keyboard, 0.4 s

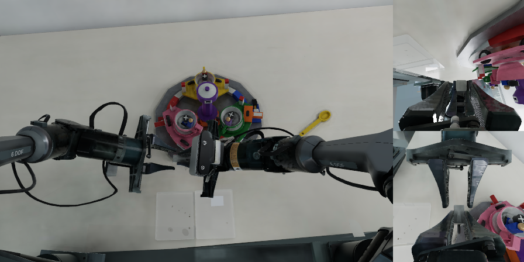R -52 606 221, -82 54 17, 9 -17 98, 16. L -87 604 221, 79 61 4, 10 -18 98, 37. Camera 695, -4 90 43, 100 4 0

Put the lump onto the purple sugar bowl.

R> x16 L> d6 f5
